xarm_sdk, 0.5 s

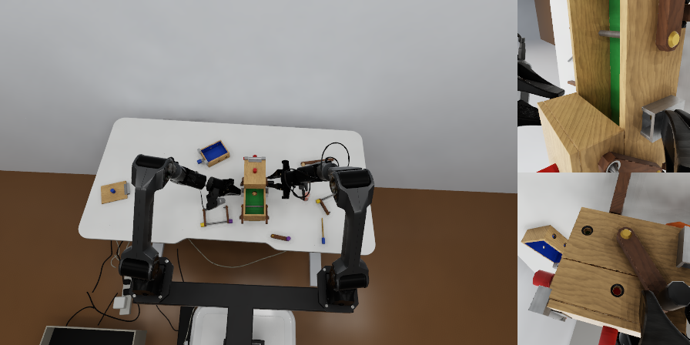R 367 -77 149, 15 72 -68, -97 -4 -26, 27. L 340 53 99, 3 -83 -56, 0 56 -83, 0. Camera -146 -27 1200, 47 0 -89, 5 -100 2
right.set_servo_cartesian([367.1, -77.0, 149.3, -159.4, 43.5, -73.1])
right.set_gripper_position(226)
left.set_servo_cartesian([339.5, 52.7, 98.9, -124.3, 1.0, -178.4])
left.set_gripper_position(0)

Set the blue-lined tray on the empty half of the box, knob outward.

right.set_servo_cartesian([338.5, -163.6, 180.0, -159.7, 33.0, -68.5])
right.set_gripper_position(236)
left.set_servo_cartesian([352.1, 95.9, 111.9, -129.8, 20.9, -193.2])
